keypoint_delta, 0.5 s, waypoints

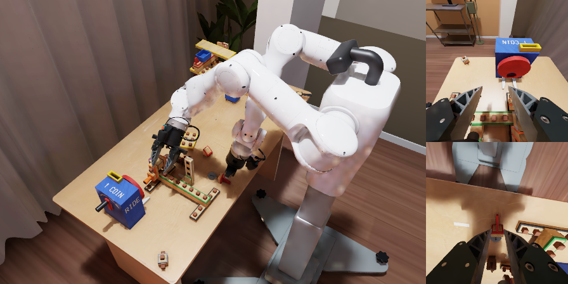R 58 979 791, -24 96 10, -41 -1 -91, 23. L -191 877 741, -40 70 -59, -83 0 56, 48. Camera 1036, 0 71 70, 100 0 0

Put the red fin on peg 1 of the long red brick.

R492540503499500497502501505 L501500500494500503502500497
